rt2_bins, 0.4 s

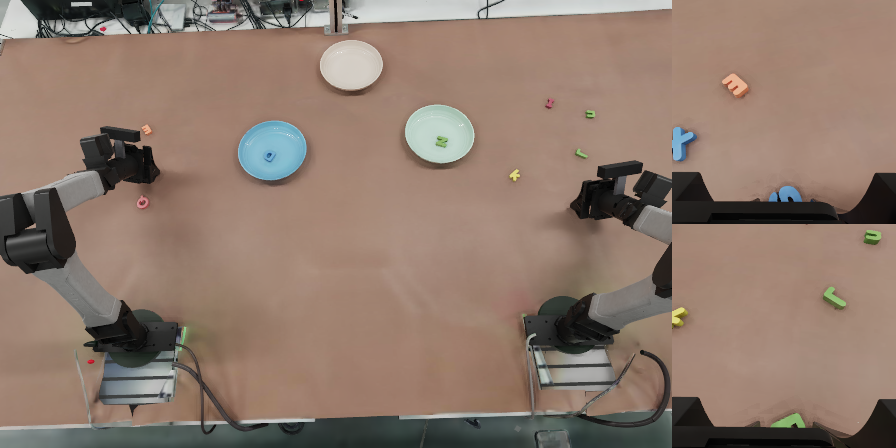R 328 -639 14, 69 11 -71, 15 -99 0, 49. L 462 566 15, 69 -14 -71, -20 -98 0, 47. Camera -106 6 1023, 36 2 -93, -1 -100 -3

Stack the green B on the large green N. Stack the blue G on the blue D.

0 129 127 129 127 127 128 100 128 128 128 128 128 128 110
